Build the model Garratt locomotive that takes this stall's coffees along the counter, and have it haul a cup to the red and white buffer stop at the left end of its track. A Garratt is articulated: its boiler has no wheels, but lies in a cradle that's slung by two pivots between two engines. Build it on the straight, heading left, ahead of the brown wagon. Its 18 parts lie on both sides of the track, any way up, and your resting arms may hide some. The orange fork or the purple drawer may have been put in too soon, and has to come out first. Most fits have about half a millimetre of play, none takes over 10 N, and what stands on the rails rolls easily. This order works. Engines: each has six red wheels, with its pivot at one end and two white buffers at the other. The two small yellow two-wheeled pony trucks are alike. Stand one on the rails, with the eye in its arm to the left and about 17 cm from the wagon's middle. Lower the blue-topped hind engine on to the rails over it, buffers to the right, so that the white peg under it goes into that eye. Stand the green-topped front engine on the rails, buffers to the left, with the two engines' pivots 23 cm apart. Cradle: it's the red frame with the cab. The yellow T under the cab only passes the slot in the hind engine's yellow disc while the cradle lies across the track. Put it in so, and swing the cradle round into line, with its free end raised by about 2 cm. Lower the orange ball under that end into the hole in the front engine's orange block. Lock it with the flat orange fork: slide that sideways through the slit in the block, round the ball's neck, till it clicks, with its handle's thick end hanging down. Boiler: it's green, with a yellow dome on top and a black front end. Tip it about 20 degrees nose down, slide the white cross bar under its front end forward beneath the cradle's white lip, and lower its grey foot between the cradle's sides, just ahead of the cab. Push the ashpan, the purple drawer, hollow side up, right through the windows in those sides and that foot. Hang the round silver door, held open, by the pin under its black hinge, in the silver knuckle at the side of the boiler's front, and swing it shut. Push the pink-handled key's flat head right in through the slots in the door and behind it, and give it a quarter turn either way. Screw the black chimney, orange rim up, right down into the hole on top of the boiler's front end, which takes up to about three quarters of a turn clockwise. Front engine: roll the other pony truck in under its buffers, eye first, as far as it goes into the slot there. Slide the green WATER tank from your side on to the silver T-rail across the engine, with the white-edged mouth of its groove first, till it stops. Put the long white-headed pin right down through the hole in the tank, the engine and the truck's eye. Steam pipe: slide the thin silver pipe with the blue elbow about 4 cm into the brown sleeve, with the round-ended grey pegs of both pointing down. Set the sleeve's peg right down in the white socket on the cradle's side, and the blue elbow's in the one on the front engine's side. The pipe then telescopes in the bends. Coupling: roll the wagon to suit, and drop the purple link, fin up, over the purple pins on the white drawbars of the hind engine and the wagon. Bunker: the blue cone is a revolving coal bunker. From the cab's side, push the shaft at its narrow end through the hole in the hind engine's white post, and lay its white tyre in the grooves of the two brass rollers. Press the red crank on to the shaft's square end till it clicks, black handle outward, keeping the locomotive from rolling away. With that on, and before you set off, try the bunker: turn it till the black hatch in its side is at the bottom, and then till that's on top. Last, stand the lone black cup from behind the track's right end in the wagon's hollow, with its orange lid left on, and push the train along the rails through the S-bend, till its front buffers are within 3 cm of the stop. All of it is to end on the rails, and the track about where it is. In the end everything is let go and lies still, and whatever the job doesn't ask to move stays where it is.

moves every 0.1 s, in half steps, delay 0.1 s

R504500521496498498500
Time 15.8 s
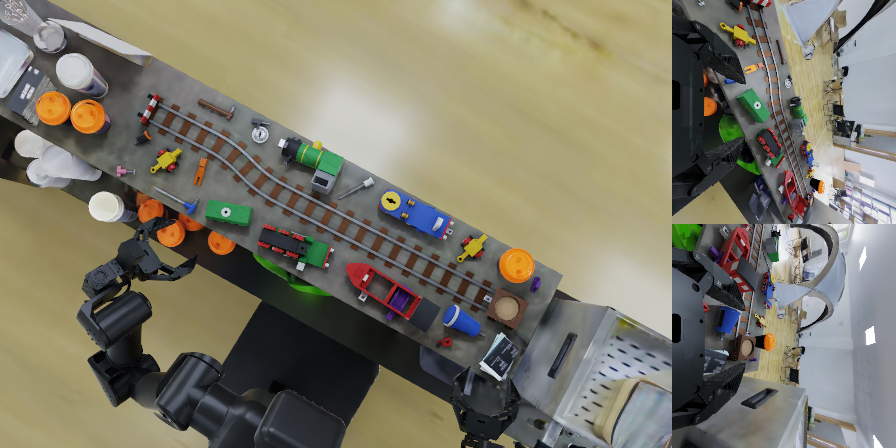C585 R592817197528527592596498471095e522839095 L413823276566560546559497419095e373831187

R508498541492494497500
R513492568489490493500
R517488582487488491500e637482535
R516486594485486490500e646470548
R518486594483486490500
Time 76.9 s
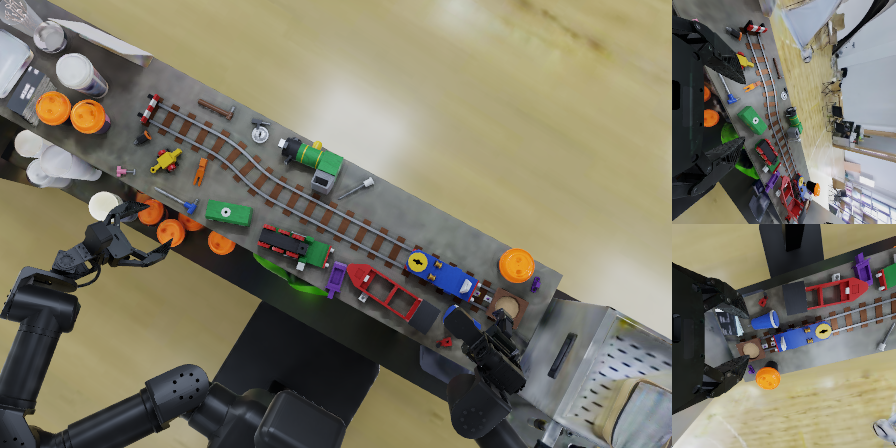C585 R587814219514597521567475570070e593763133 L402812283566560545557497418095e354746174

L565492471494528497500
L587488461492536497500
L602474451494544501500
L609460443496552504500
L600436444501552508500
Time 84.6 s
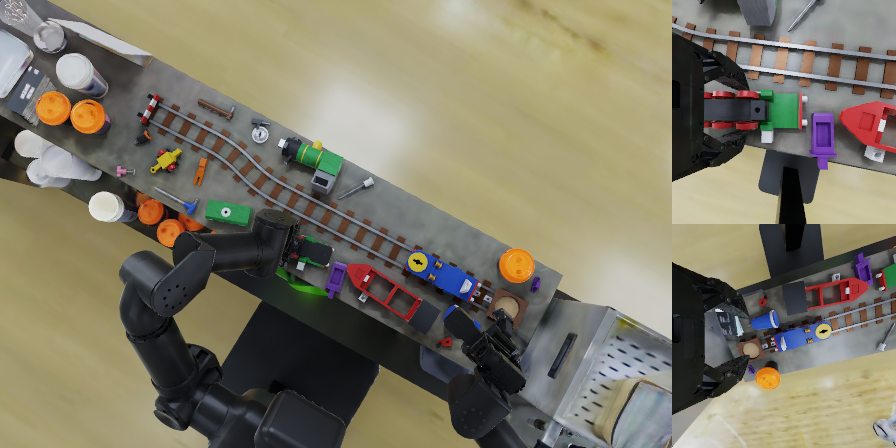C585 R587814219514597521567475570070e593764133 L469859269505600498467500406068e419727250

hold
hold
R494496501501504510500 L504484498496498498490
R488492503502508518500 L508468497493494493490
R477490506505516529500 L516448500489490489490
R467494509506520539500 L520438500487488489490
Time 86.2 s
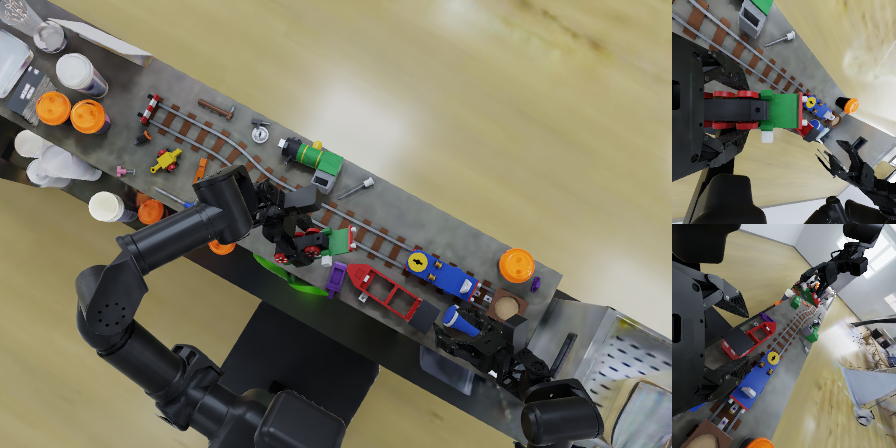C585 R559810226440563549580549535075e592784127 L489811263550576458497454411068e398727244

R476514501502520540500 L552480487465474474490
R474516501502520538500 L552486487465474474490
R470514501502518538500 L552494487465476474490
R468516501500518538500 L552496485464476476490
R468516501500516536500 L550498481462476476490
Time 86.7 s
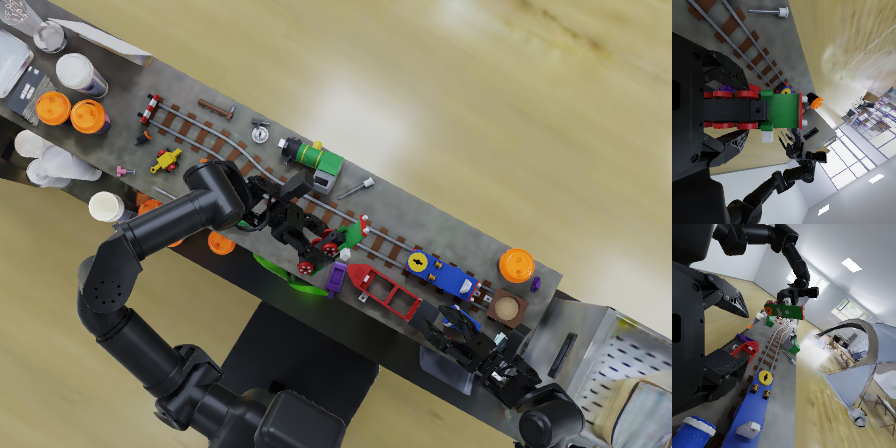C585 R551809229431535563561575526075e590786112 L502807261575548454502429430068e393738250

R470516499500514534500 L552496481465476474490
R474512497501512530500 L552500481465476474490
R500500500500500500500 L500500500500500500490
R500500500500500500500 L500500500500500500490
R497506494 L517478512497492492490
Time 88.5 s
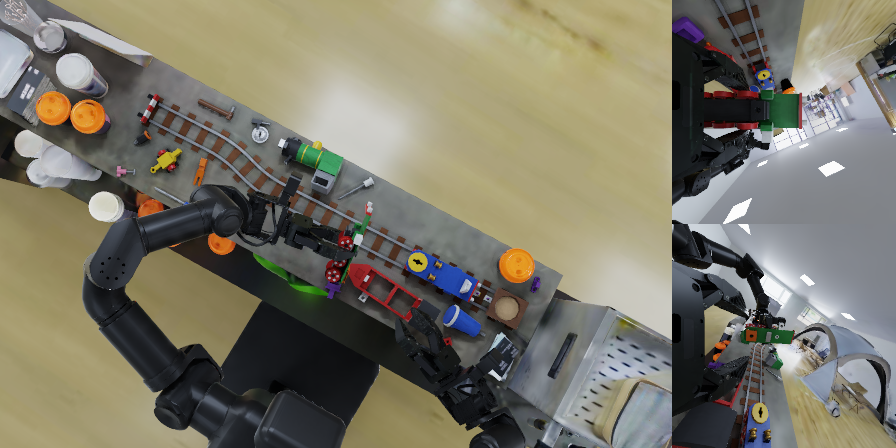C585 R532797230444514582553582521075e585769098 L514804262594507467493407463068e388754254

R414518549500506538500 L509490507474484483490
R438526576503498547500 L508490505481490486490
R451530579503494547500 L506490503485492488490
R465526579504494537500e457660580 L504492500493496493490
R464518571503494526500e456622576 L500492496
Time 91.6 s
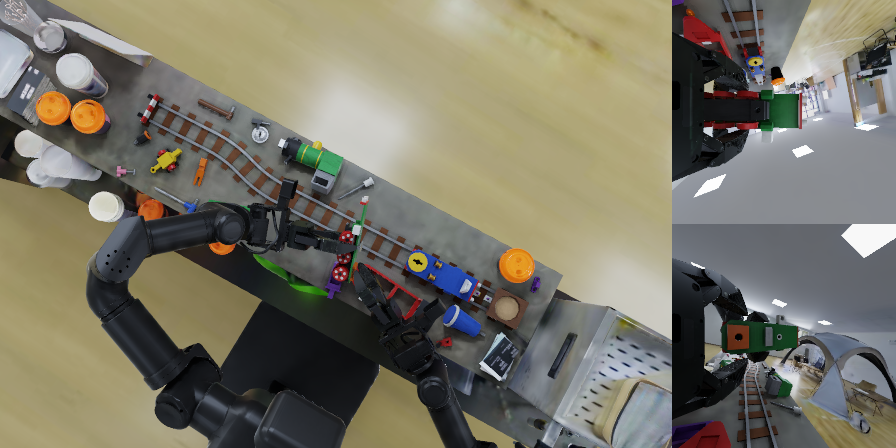C585 R508805258446490583515596522080e575821124 L516802264597489478485404479068e387760255

R495498512
R495498512
R495498512
R499498508500502500460
R500498504500502500460
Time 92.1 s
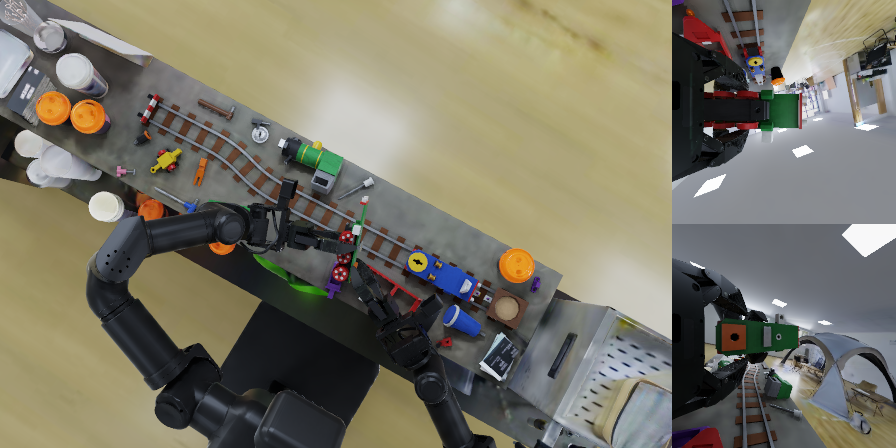C585 R507805260446490583515596522076e574822126 L516802264597489478485404479068e387760255

R500500502500500498460
R500498500500500498460
R500498500500500498460
R500498500500500500460
R500498500
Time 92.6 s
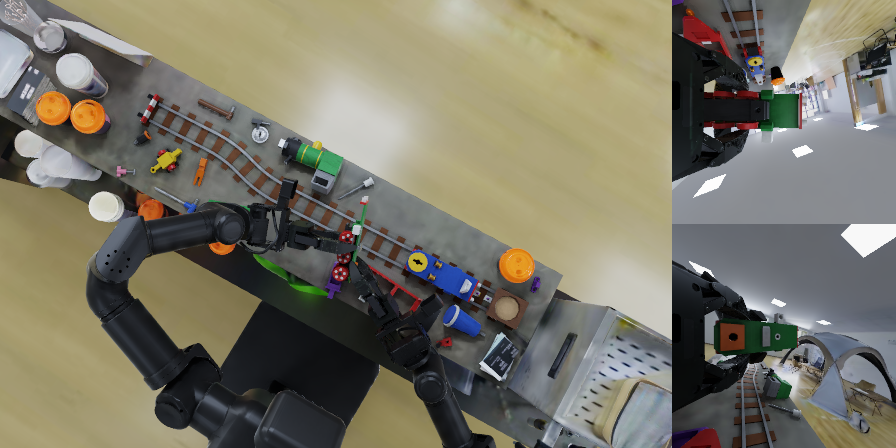C585 R507805260446490584515596521064e574823127 L516802264597489478484404479068e387760255

hold
R500498500
R500500500
R500500500 L500502500500500500515
L500502500500500500515
R500498500 L500502500500500500514
R500496500 L500504500500500502507
R500494500 L500504500
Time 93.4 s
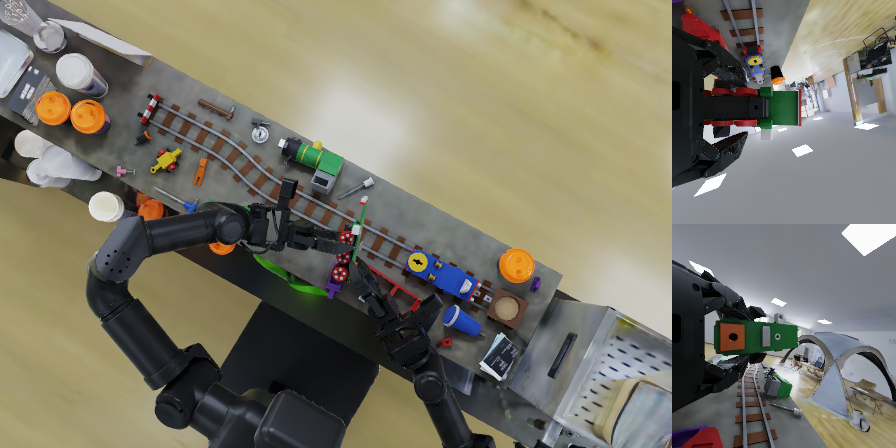C585 R507805260446491584515597521064e574823127 L516802264597489478484404479081e387760255

R500494500 L500504500
R500494500 L500504500
R500494500 L500506500
R500494500 L486506502
R500496500 L473506505
L452506515
L438506519
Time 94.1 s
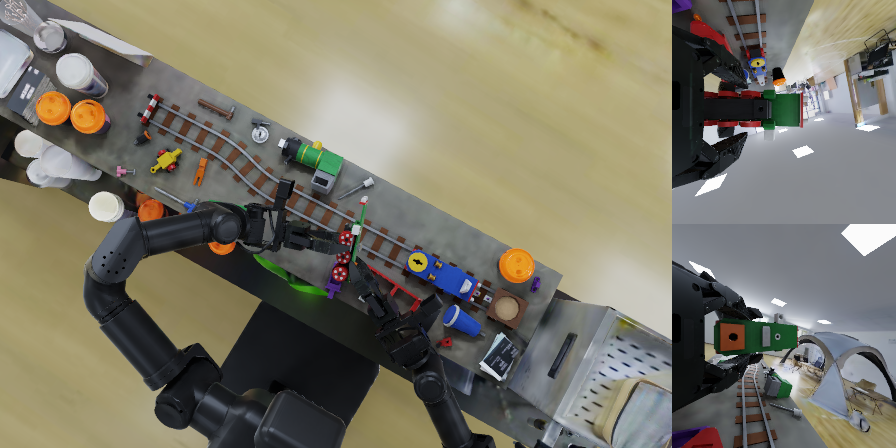C585 R506805260446490584515597521064e574823127 L513803264597490477485403479082e385761254

L445506522
L460502518
L479500510
L491500507
L498500504
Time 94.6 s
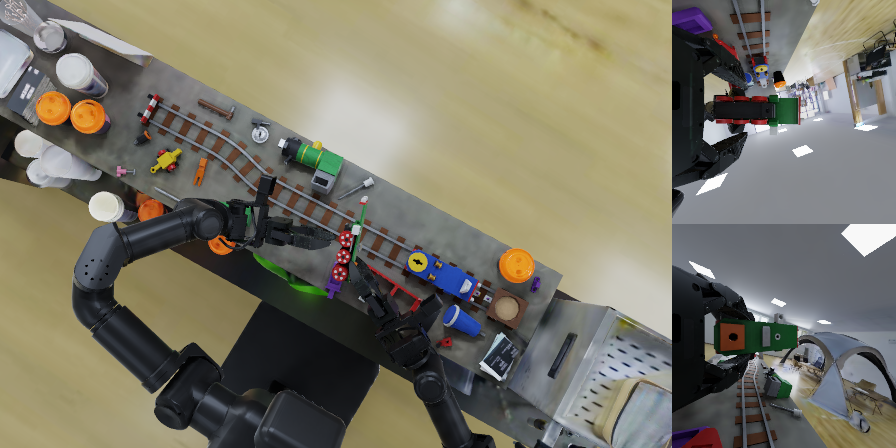C585 R506805260446490584515597521064e574823127 L503804267597490478485403479082e377764250

L498500504
hold
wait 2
L489502509508504503500
L480502516515508508500
R491492509503496492490 L469500531527512515500
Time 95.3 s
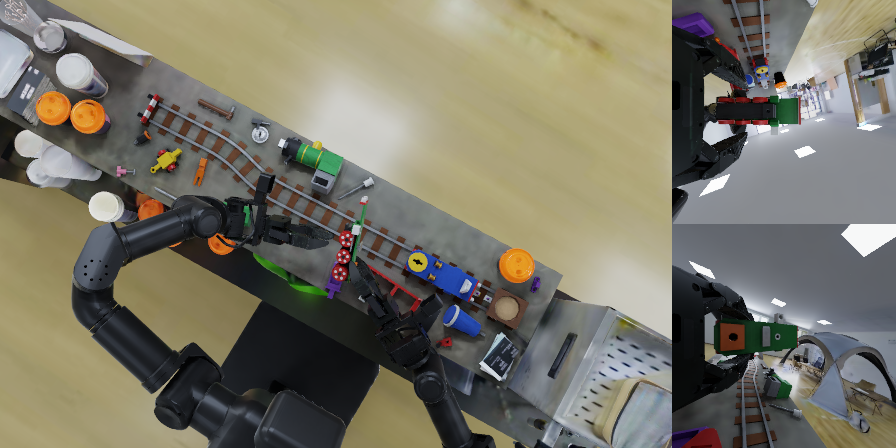C585 R507805260446490584515597521064e574822128 L502804268597492476486404476082e377763250

R480486518503492486490 L460498536534516520500
R468480535507486477490 L450494551542518523500
R459478544509482471490 L444494554545522527500
R462480554512480465490 L442494558547522527500
R466486557512478461490 L443494558549524527500
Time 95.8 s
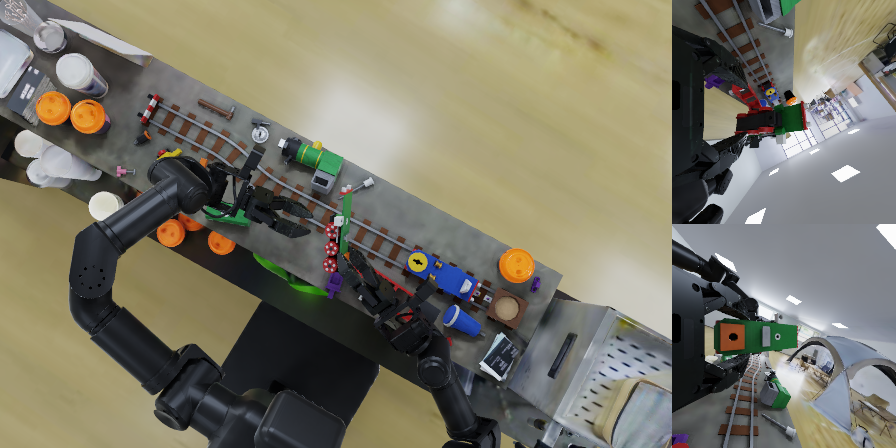C585 R499802267436496577529591529064e575819140 L489806277590522461498415447082e381754250

R478490554514478459490 L444496556547524527500
R485488547514476459490 L444494556547524527500e522462498
R496494542512476459490 L442496554547524527500e515470494
R502492542514478459490e495432582 L444492552548524525500
R506496539514478459490e490430573 L444492552547524527500
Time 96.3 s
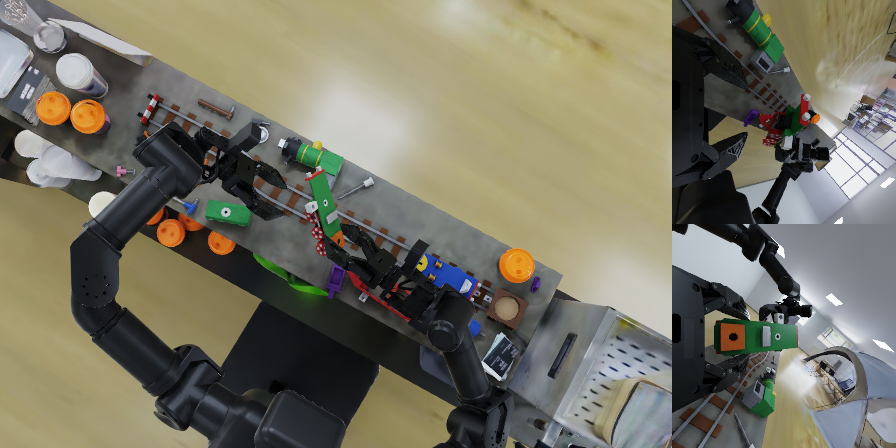C585 R494802278422517560553569550064e577803164 L471806292567563462499448414082e387743249

R507496533512478461490 L442494552547524527500
R507506529512478459490 L442496552547524527500
R507516529512478459490 L443498548547526527500
R501536526512476459490 L443498546545526527500
R499552524512476459490 L443496548545526527500
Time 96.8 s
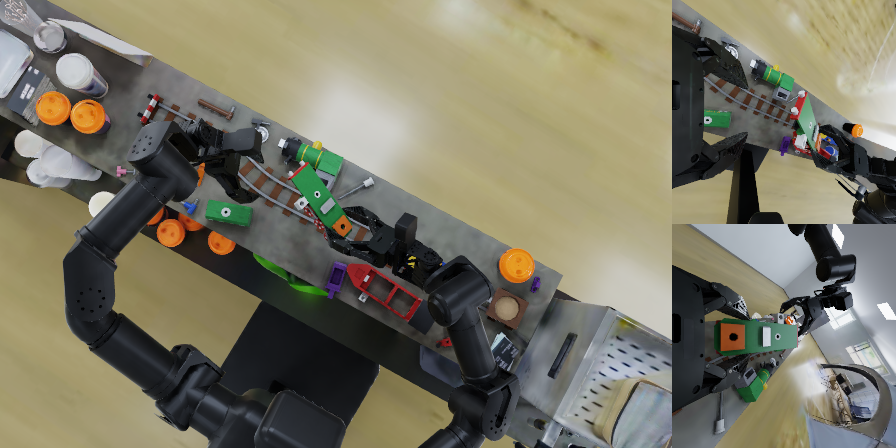C585 R495805284420537547559545567064e574789178 L456806305544588480489483402082e387737245

R498580516512478459490 L443500548545526527500e474498481
R499600512512478459490 L445502546545526527500e468504478
R500614504508480463490 L460516534540522522500
R502614502508480465490e476520518 L471528525536520520500
R502602500507484471490e478524514 L483536510525516515500
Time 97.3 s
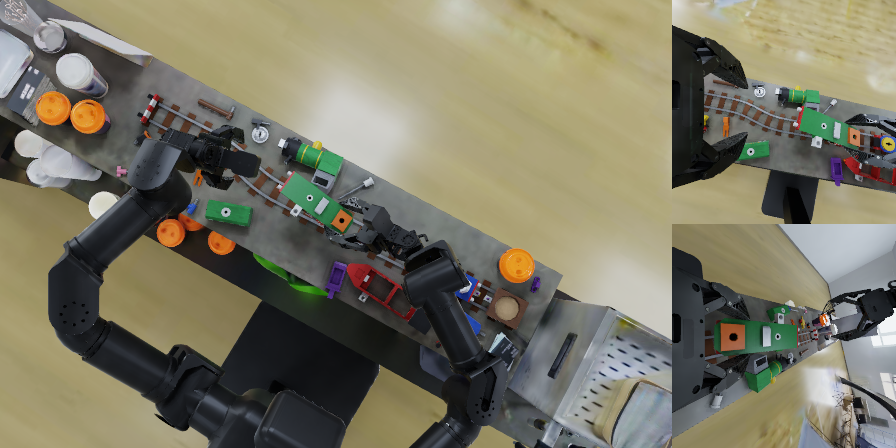C585 R495827287428560536554515583064e568783185 L442808318520597512469517407082e381735241

R498590498507486477490 L490536503517512512500
R500574498504488480490 L496522500509506507500
R504560500504492482490 L501508494
R504534500503496490490
R504514500
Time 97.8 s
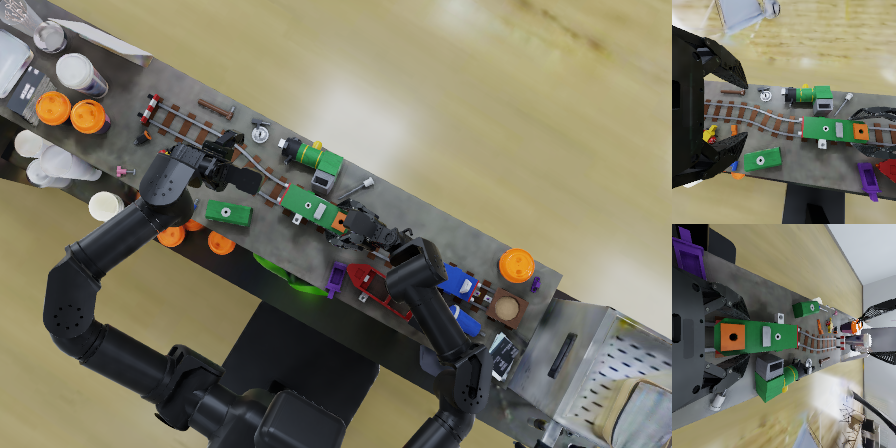C585 R495845286437570532546501589064e564786188 L440814319514597521461525411082e379736239

R504504502
R506504503
R506504503
R506504503
R506504503
R506504503
R504504502
R504502500
R502502500
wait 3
R500510500
R498514502500502500490
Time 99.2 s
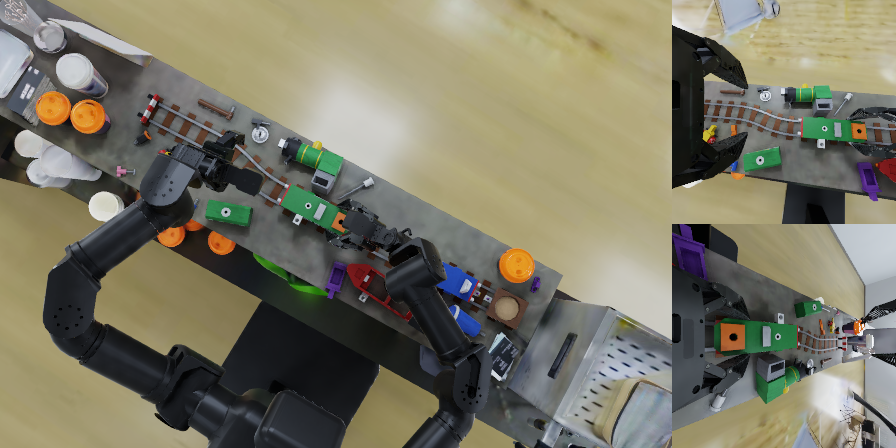C585 R495846287437571532546500589064e564787188 L440814319514597521461525411082e379736239

R498516500
R498510500
R498510500
R498510502
R498512500
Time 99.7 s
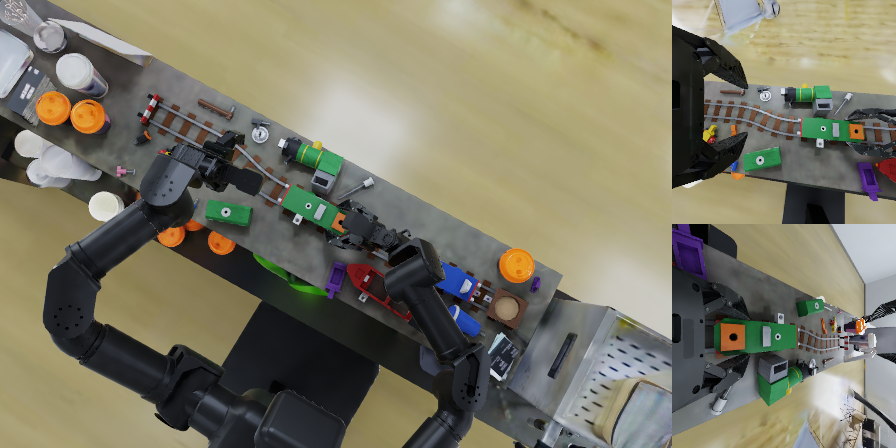C585 R495849287437571533547500589064e564788187 L440814319514597521461525411082e379736239

R498512500
R498508500
R500504500
R502504500
R502504500
R502504500
R502504500
R502504500
R502504498
R502504498
R502504498
R502504498
R502504498
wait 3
R502502500498502500514
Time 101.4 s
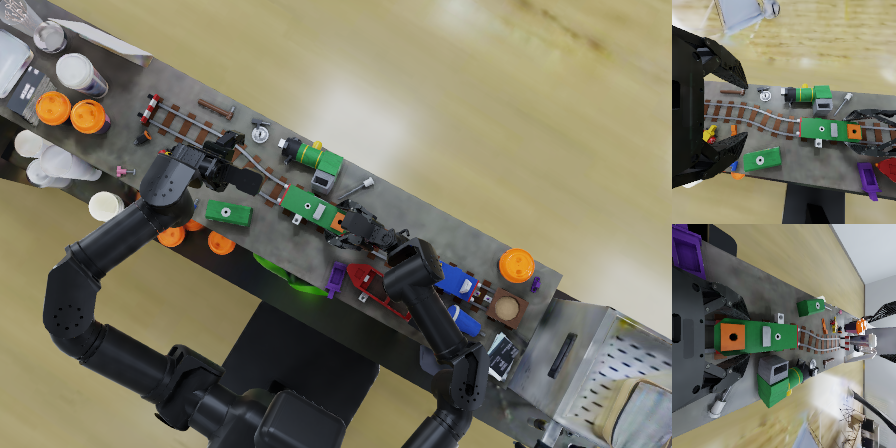C585 R494850287437570533546500589064e563789187 L440814319514597521461525411082e379736239

hold
R500500500500500500515
R496494502502498500509
R496494502
R496492502
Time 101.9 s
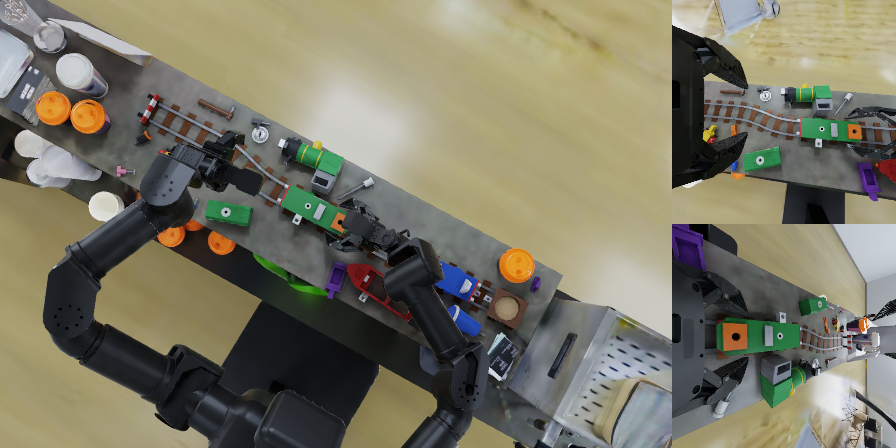C585 R495851287438571533547501588078e564789187 L440814319514597521461525411082e379736239

R496492502
R496492502
R500486500
R504480496
R515472492
R521464490
R521466494
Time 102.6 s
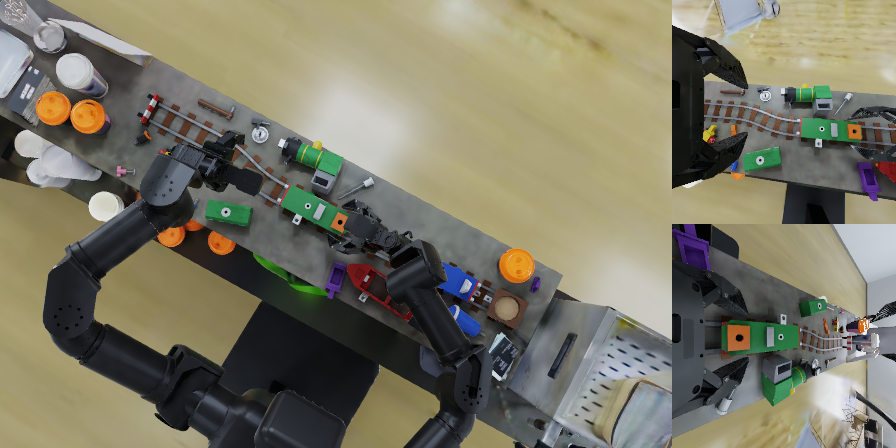C585 R497849285438571532547501588079e565788186 L440814319514597521461525411082e379736239

R515472496
R504484496
R500488500
R496492502
R496492502
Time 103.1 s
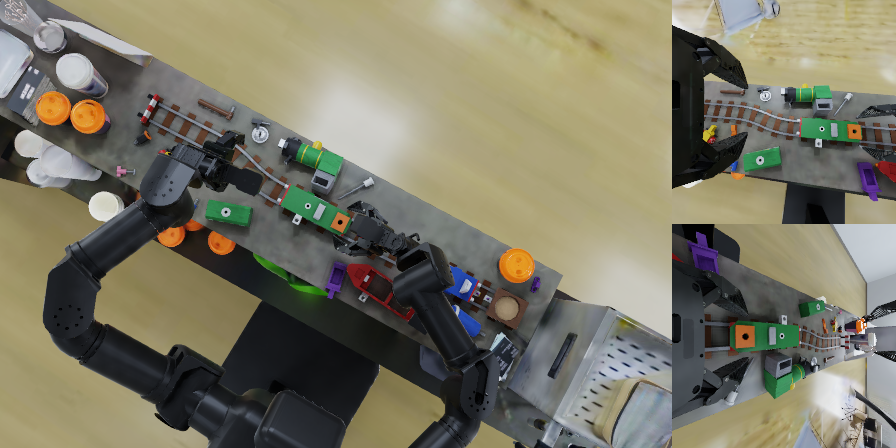C585 R500845284438571533547500588079e568786185 L440814319514597521461525411082e379736239

R496492502
R496492502
R496492502
R498492502
R498494502
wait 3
R507488487498500500500
R517478476496502496500
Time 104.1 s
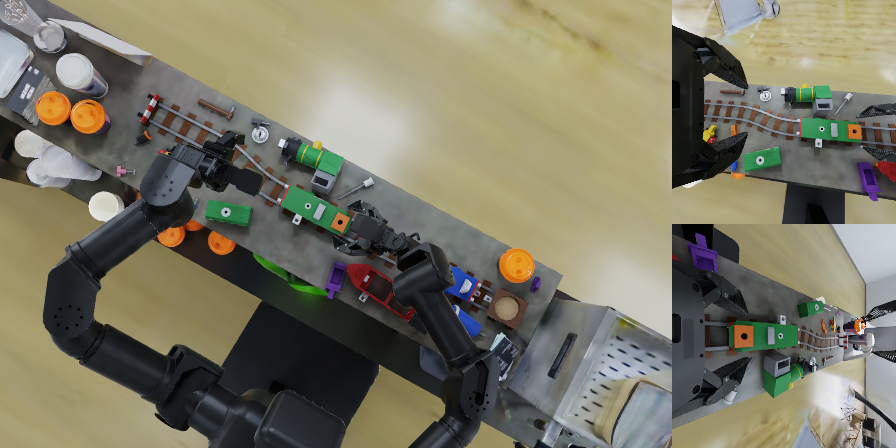C585 R500844283437571532547501589079e569784183 L440814319514597521461525411082e379736239

R534464463497502492500
R541454456497502490500
R559456436494504483500
R573460419490504479500
R582474408489506475500
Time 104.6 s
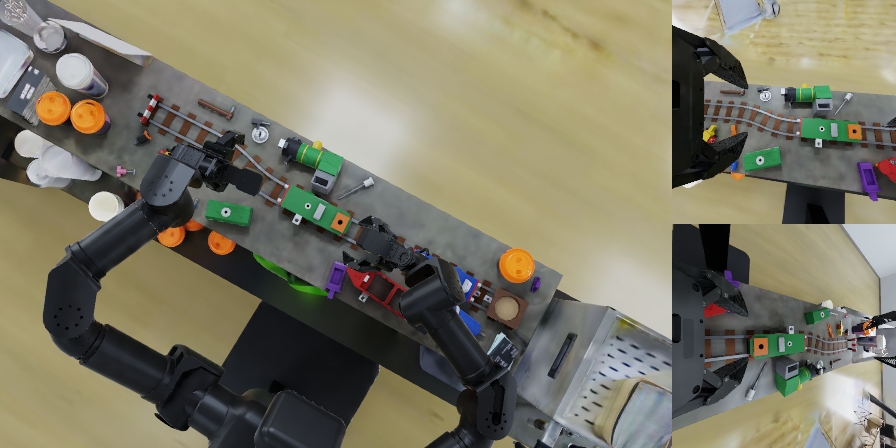C585 R509836271445579529548502588079e576778178 L440814319514597521461525411082e379736239

R587486403487506472500e538470446
R585504398485504472506e534480447
R579510400487504474506
R574528409489506475506
R567540419490504479500
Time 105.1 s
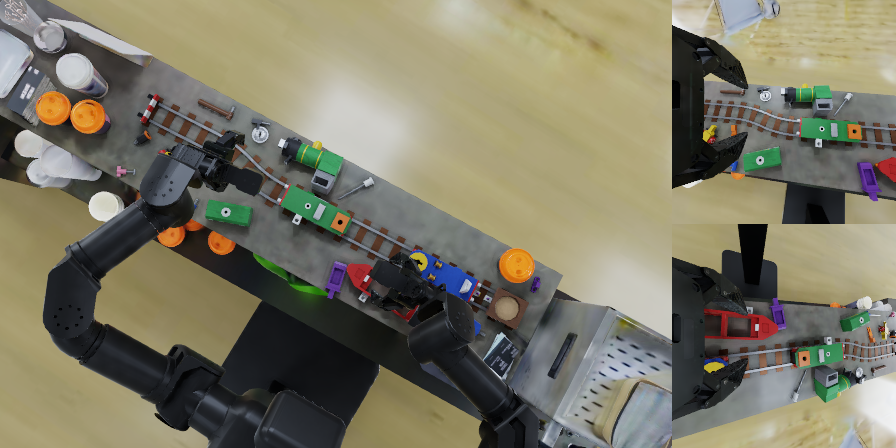C585 R529836246466592520552501585083e584770165 L440814319514597521461525411082e379736239

R549548437492502485500
R541550452493504489500
R530544463495502491500
R526538467495502493500
R516522482
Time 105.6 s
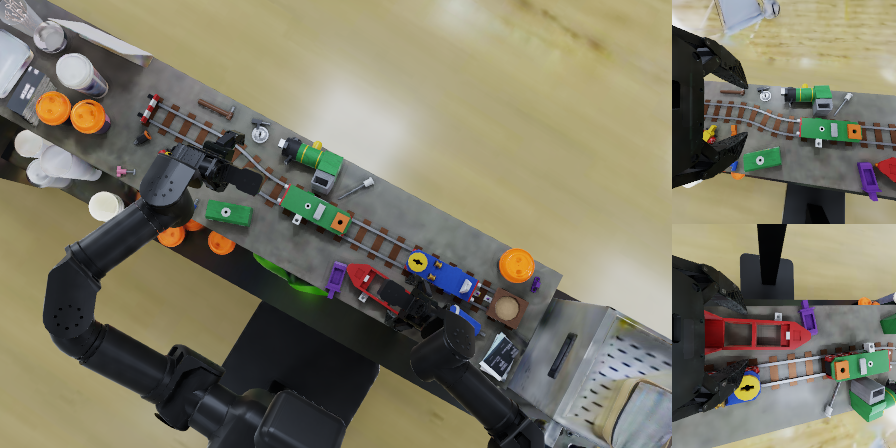C585 R539846234476596515554500584085e588771158 L440814319514597521461525411082e379736239

R509510493
R504504498
R504504498
R504504498
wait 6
R498514498
R498524496500504500500
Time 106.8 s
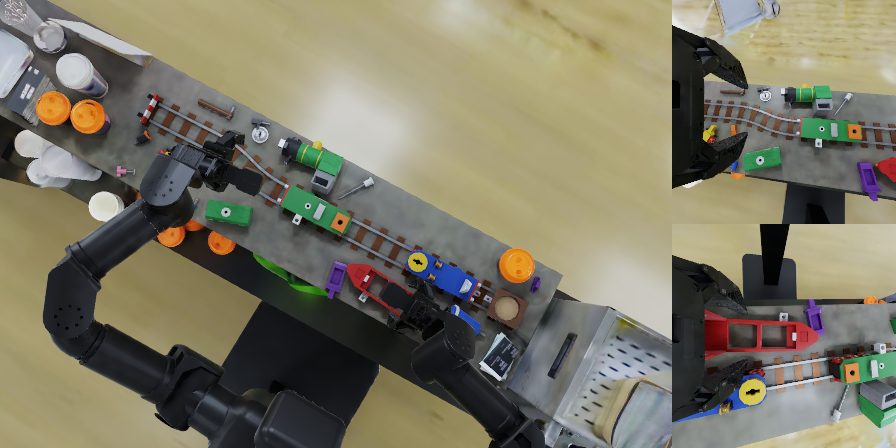C585 R540848232478596514555500584085e588771156 L440814319514597521461525411082e379736239

R497528492
R497516494
R496510498
R496510502
R496512502e497494508
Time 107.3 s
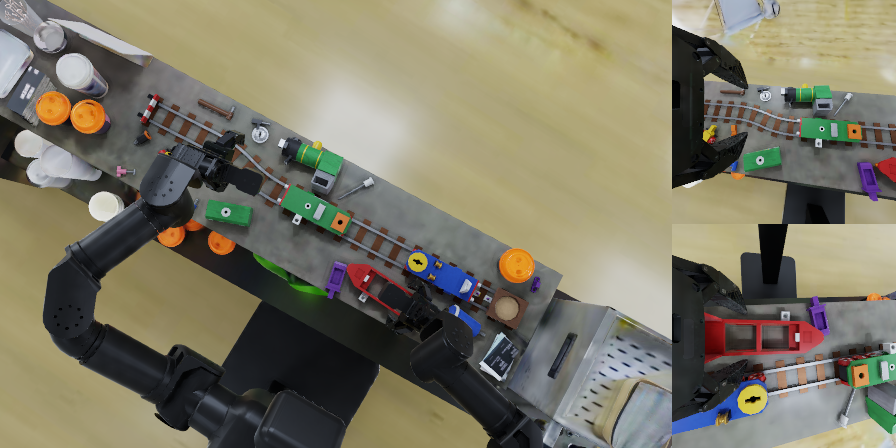C585 R540853231478596515556500583085e588774156 L440814319514597521461525411082e379736239

R494514503e497492510
R498510504
R496510504
R496508502
R496504500498500500460
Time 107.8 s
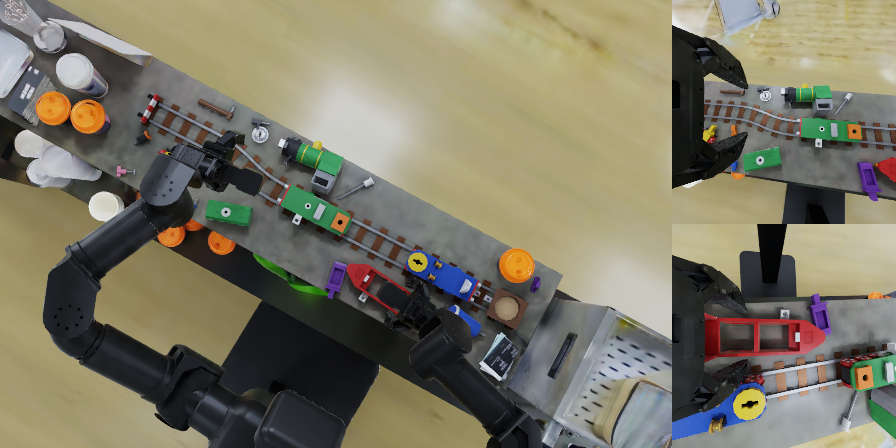C585 R539856232478596515556500583085e588774157 L440814319514597521461525411082e379736239

R498500502500500500460
R498500502500500500460
R498500500500500500460
R498500500500500500460
R498500500500500500460
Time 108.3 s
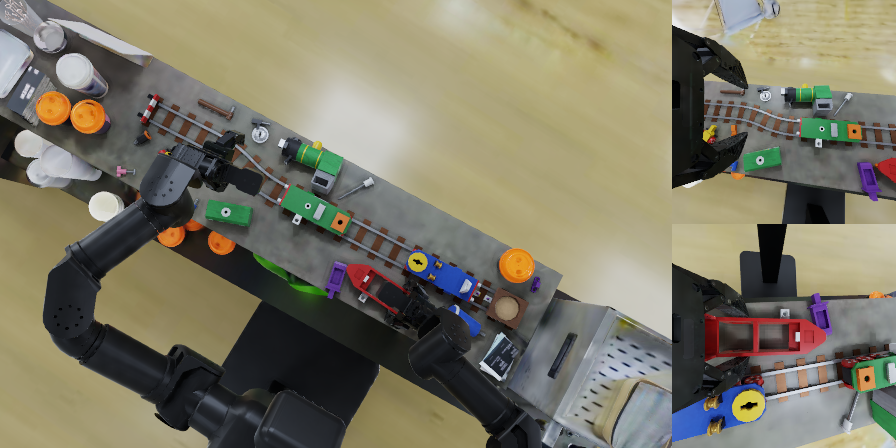C585 R539856232478597515556500583068e588774157 L440814319514597521461525411082e379736239

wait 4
R498488500498494500490
R498478500498488500490
R502466504500482498490
R506460505500478498490
R506448505498472498490
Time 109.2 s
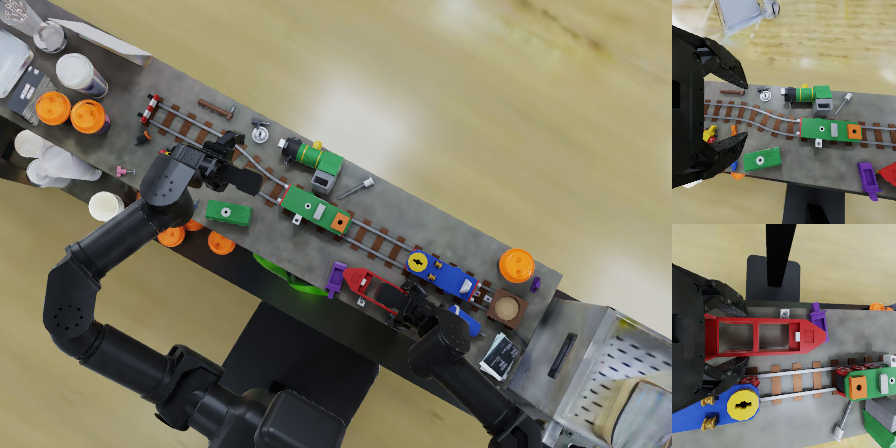C585 R538852231477597510548502588068e588770158 L440814319514597521461525411082e379736239

R510440505498468498490
R511438509498464498490
R509442507498462498490
R511454509498462496490
R511464509498464496490
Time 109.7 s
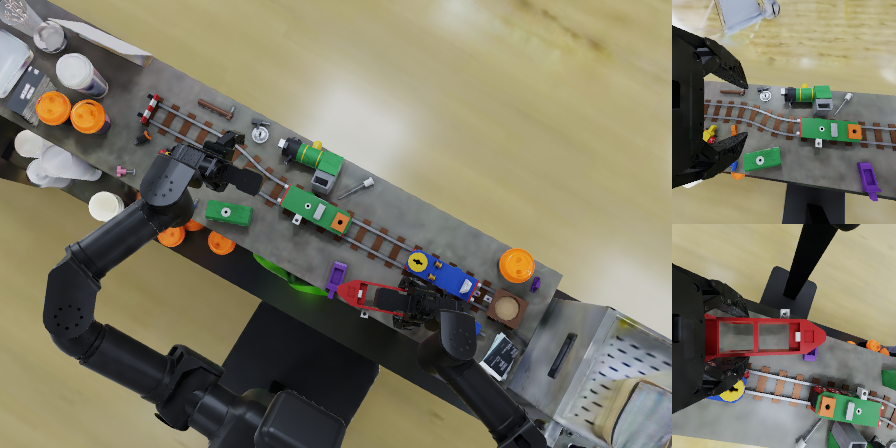C585 R538840231475597499517505598068e587761158 L440814319514597521461525411082e379736239

R509474509496464498490
R509478509496462498490e494506517
R511484509496462498490e494512521
R507490511496464500490
R507494511496464500490
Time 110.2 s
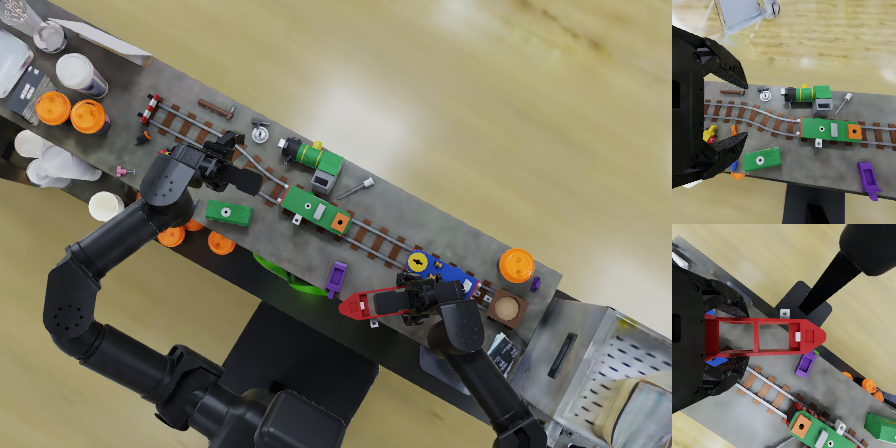C585 R540835232479597488483508598068e585760162 L440814319514597521461525411082e379736239

R507494511496462498490
R509496511496462498490
R509498511496464498490
R509502511496466500490
R507502511496464500490
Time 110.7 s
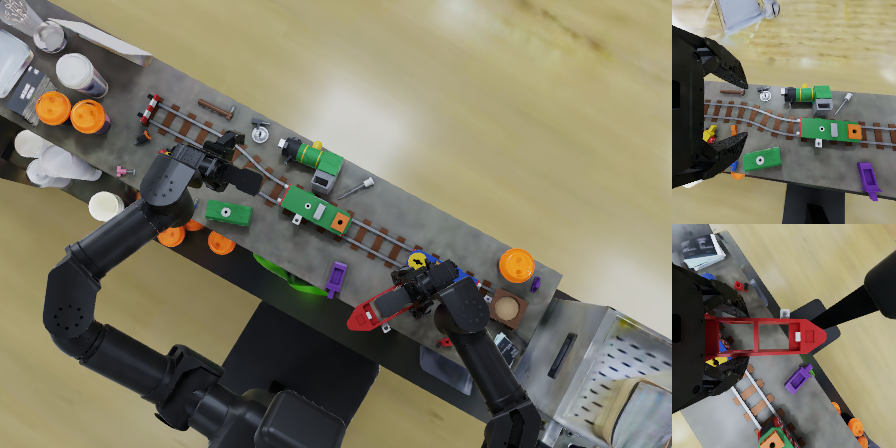C585 R542834234486597478451512586068e581762169 L440814319514597521461525411082e379736239

R507504511496466498490e474490535
R505506511496468498490e472486535
R509508509496470498490
R507510507496472498490
R506518505498474498490
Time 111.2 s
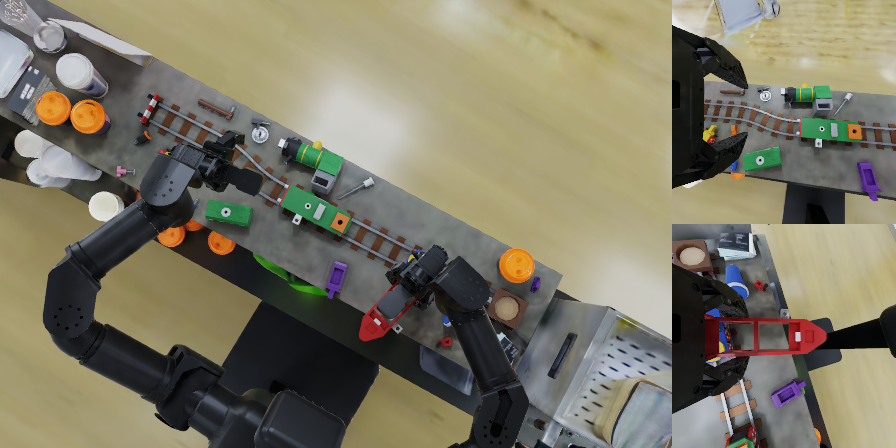C585 R543836236494596472428515567068e576762177 L440814319514597521461525411082e379736239

R504520504498476498490e475490527
R504524502496478498490e473488527
R508524503498480496490
R506526505498482498490
R504528502498484500490
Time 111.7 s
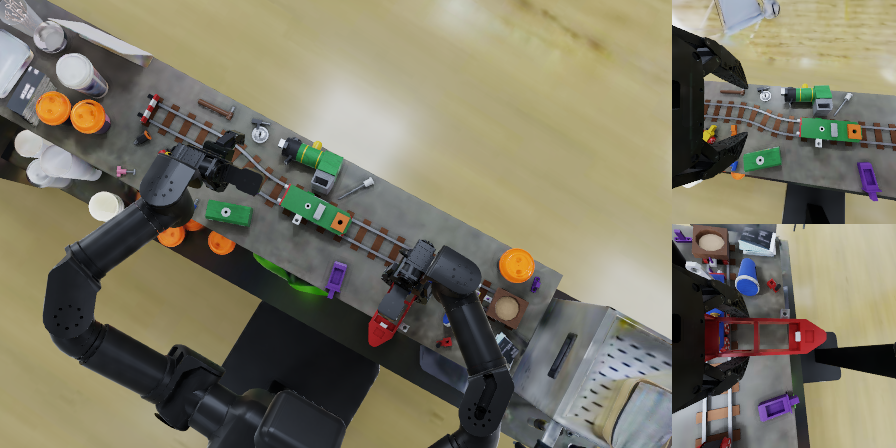C585 R543843236501595469415517549068e570763183 L440814319514597521461525411082e379736239

R502516500498492498490e485494512
R502504500e491484507
R508492503
R506494503
R504496502
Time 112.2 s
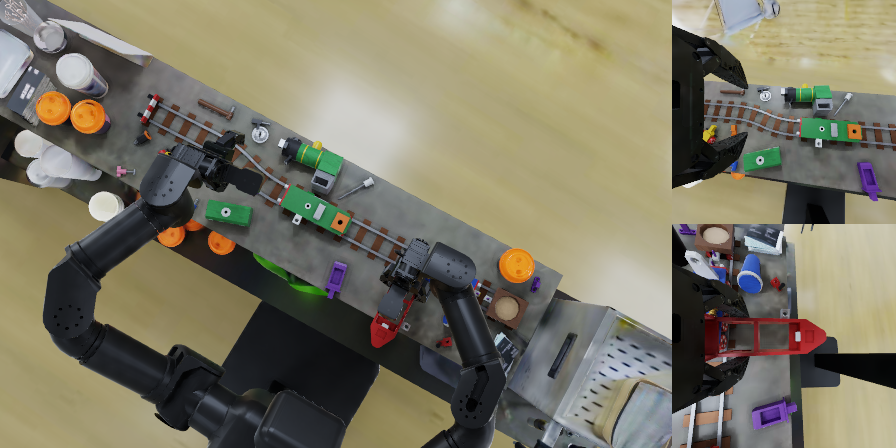C585 R543845236503595468413518546068e568764185 L440814319514597521461525411082e379736239

R504496502
R504496502
R502496502
R502496502
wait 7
R504508500
R506514503
R504516500
R500514500
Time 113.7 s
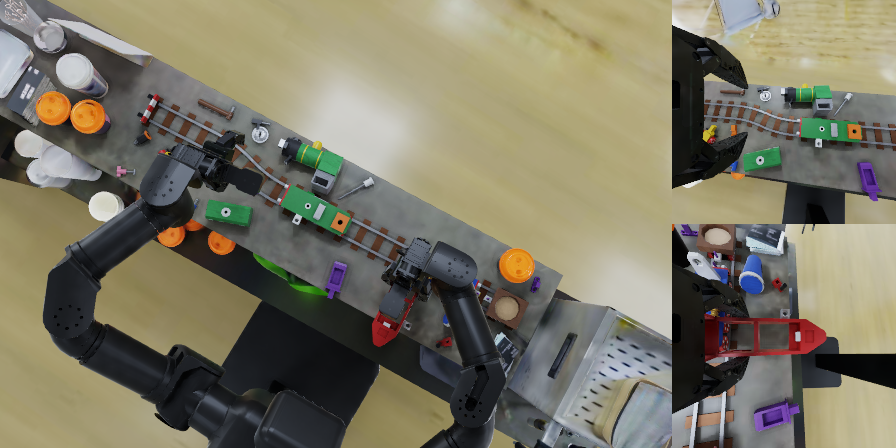C585 R544846237503595469413518546068e568764186 L440814319514597521461525411082e379736239

R496508502e494486503
R494506501e491484505
R498502504507500507490
R496506504510500517490
R502508500510500519490
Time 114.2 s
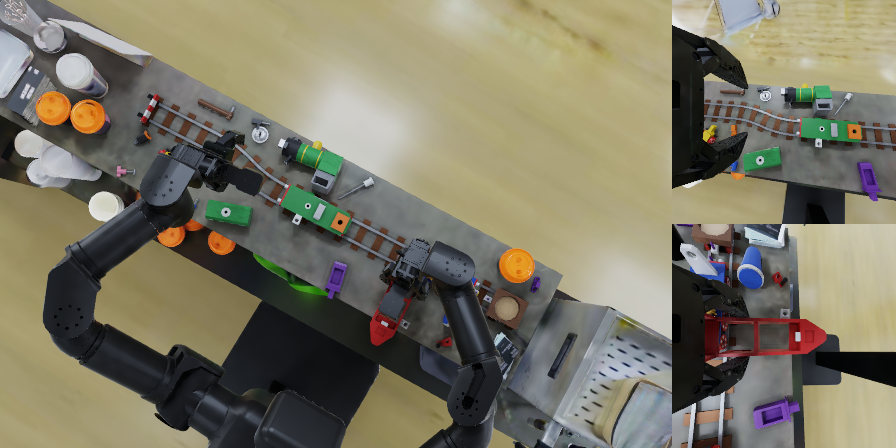C585 R543848237499596471412513546068e568763186 L440814319514597521461525411082e379736239

R500514500508502517490
R500514500508502515490
R500508500505502509490
R502502498
hold
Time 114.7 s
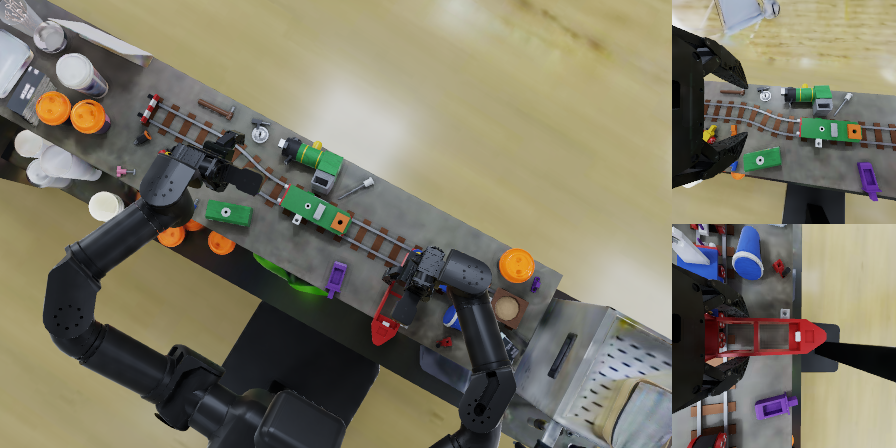C585 R543850238489597477412501547068e572765182 L440814319514597521461525411082e379736239

hold
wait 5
R489498507496514504490
R481492512489530507490
R480492514489536509490
R480494514489536507490
